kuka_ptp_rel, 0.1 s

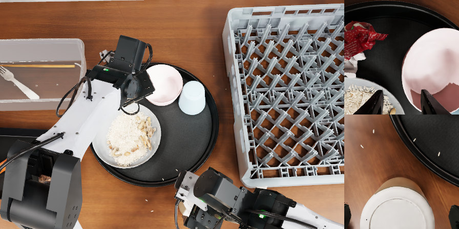R joints 61 63 31 -28 -2 -3, 124 -15 77, 22 45 -87, 90 -44 0, 93. L joints -18 103 73 -36 -2 -41, 404 126 97, 39 -10 -92, 35 -90 25, 35. Camera 24 43 888, 36 -1 -93, -2 -100 0

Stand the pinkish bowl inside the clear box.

R: PTP_REL {A1 0.19, A2 0.08, A3 0.03, A4 -0.01, A5 0.29, A6 0.13}
R: GRIP(93.6)
L: GRIP(35.6)
